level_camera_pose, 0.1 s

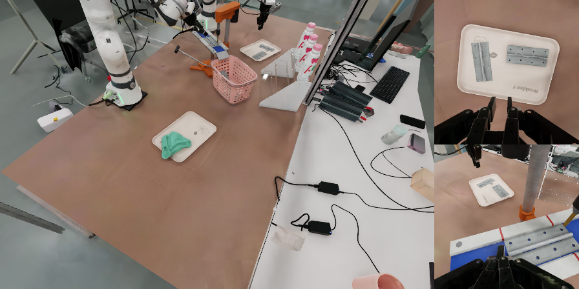R -42 640 1352, 68 71 17, 24 0 -97, 0. L 367 688 1598, 0 100 0, -62 0 -79, 23. Camera 858, 4 81 58, 100 -5 0
R490660588568571517524500403000 L592672650500600500438500421023

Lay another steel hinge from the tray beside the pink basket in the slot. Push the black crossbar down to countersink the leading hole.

L599677652500600500440500420022
